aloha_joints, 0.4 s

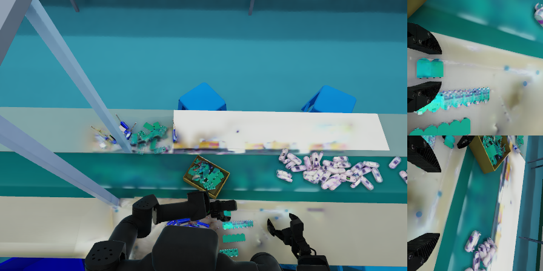R joints 55 -35 -21 -108 -29 4 18, 252 -424 146, 74 19 -65, 25 -97 0, 105. L joints -42 3 -94 -68 32 38 -8, 288 -180 22, 5 -50 -87, -100 -9 -1, 52. Camera 58 -38 1457, 44 0 -90, 1 -100 1
[-0.739, 0.047, -1.646, -1.181, 0.558, 0.659, -0.146, 0.50, 0.961, -0.603, -0.360, -1.879, -0.513, 0.072, 0.320, 1.00]

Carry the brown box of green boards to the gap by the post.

[-0.739, 0.059, -1.632, -1.220, 0.559, 0.688, -0.143, 0.51, 0.961, -0.603, -0.360, -1.879, -0.513, 0.072, 0.320, 1.00]
